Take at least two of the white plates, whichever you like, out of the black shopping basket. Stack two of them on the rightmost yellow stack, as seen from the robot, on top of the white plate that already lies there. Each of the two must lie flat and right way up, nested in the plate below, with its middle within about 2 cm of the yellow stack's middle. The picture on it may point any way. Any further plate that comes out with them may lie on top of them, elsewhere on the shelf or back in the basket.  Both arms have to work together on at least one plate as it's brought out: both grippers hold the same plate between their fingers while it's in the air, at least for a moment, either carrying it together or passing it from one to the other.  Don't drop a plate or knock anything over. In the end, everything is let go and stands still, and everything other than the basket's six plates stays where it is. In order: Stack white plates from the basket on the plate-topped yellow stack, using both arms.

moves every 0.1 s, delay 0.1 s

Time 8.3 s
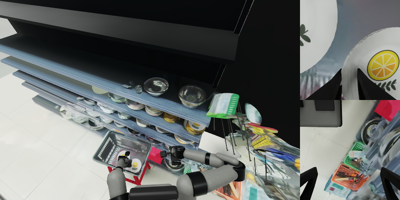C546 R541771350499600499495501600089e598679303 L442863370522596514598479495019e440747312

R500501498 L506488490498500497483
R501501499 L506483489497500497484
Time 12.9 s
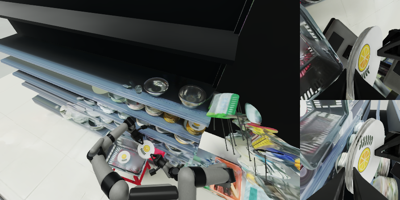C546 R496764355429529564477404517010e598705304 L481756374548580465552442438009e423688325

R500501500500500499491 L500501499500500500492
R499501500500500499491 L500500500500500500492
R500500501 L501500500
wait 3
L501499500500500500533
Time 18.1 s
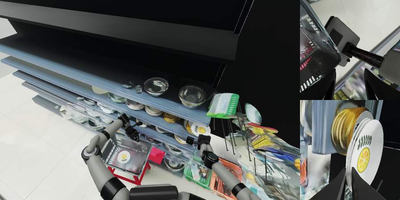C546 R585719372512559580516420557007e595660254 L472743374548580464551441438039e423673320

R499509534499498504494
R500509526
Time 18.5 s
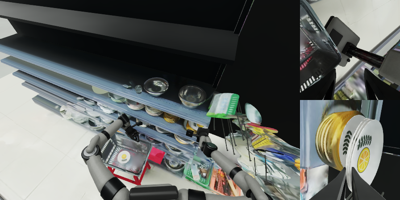C546 R587722384509561579518421559007e597659268 L472743374548580464551441438039e423673320

R498510517
R498509515
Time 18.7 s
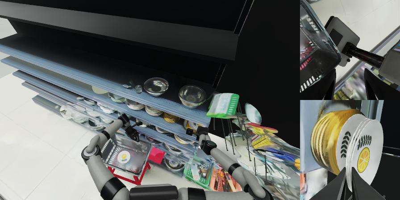C546 R587724388509561579518421559007e598659272 L472743374548580464551441438039e423673320

R497506509
R497503504
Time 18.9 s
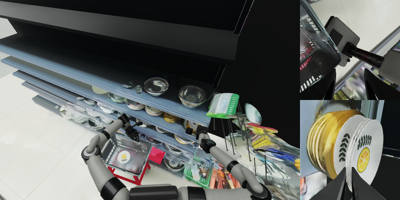C546 R587726390509561579518421559007e598659275 L472743374548580464551441438039e423673320

R496501501
R497500501
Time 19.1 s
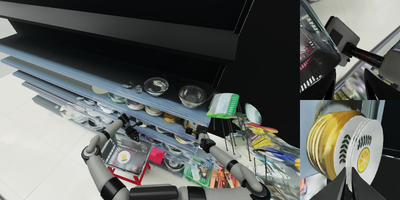C546 R587726390509561579518421559007e598660276 L472743374548580464551441438039e423673320

hold
hold
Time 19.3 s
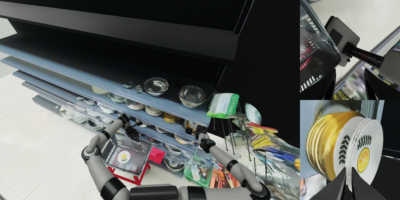C546 R587726390509561579518421559007e598660276 L472743374548580464551441438039e423673320

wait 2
R498501502
R497502504
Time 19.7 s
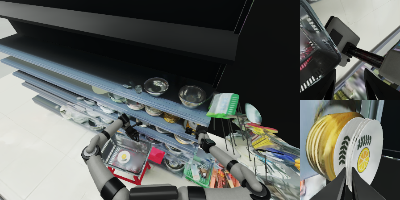C546 R587726391508560579518421559007e598660276 L472743374548580464551441438039e423673320

R498502503500500500514
R502500501501500500512
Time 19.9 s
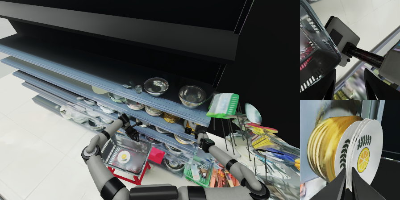C546 R585726391507561579518421559008e598660277 L472743374548580464551441438039e423673320

R503500500500501500510
R503501499
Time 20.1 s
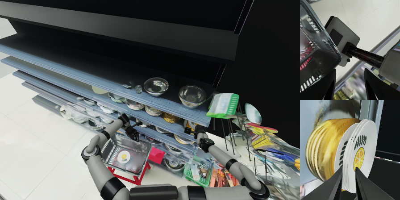C546 R585726392507560580518420558018e598660277 L472743374548580464551441438039e423673320

R503501499
R504502498
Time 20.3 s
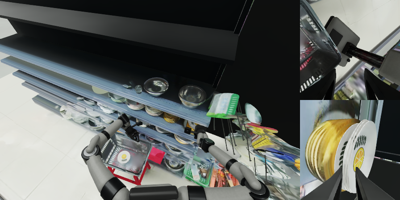C546 R585726392507560580518420558018e598660277 L472743374548580464551441438039e423673320

R502500495
R501498491
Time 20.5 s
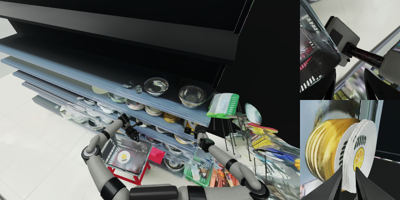C546 R585726392507560580518420558018e598660277 L472743374548580464551441438039e423673320

R498495485
R494493481
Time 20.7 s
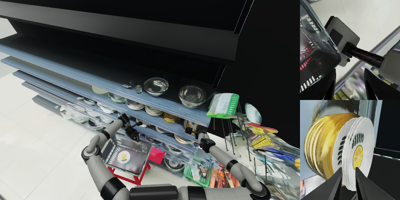C546 R586725390508559580519420557018e598659275 L472743374548580464551441438039e423673320

R492496473500499500509
R493500466500500500509
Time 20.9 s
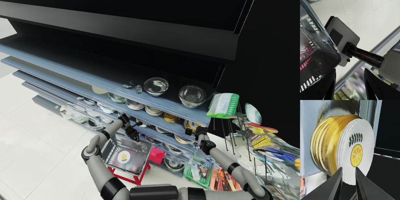C546 R585723386508559580518420557020e598659271 L472743374548580464551441438039e423673320

R493503465499500500524
R494500471499500500520
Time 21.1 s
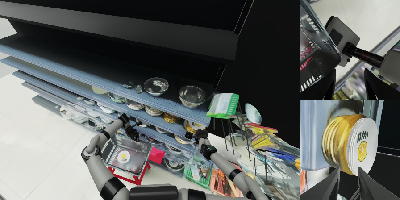C546 R584724379508559580518420557030e597659264 L472743374548580464551441438039e423673320

R496499479499500500511
R496502485
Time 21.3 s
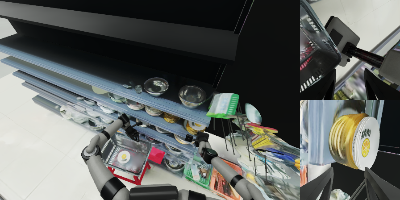C546 R583723375508559580518420557044e596659259 L472743374548580464551441438039e423673320

R497502492
R497503496
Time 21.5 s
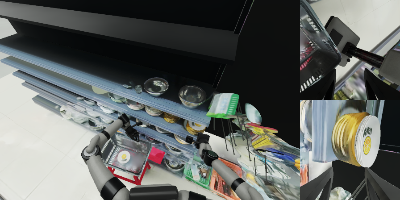C546 R583723373508559580518420557044e596660256 L472743374548580464551441438039e423673320

R497503497
R497503497
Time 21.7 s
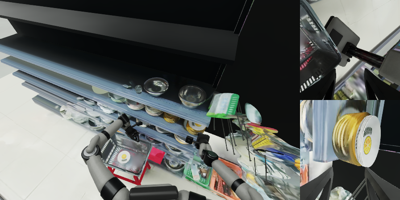C546 R583723372508559580518420557044e596660256 L472743374548580464551441438039e423673320

R497503498
R496503498
R498502498
R498501499
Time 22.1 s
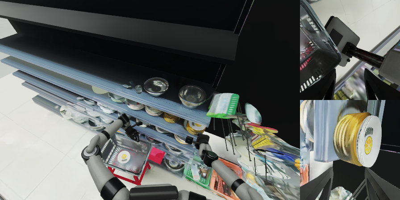C546 R583723372508560580518420558044e596660256 L472743374548580464551441438039e423673320

hold
hold
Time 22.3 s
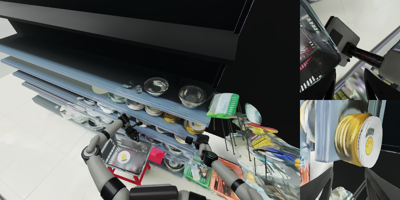C546 R583723372508560580518421558044e596660256 L472743374548580464551441438039e423673320

hold
hold
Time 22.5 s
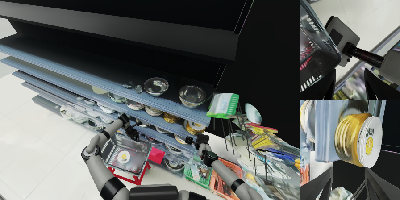C546 R583723372508560580518421558044e596660256 L472743374548580464551441438039e423673320

hold
hold
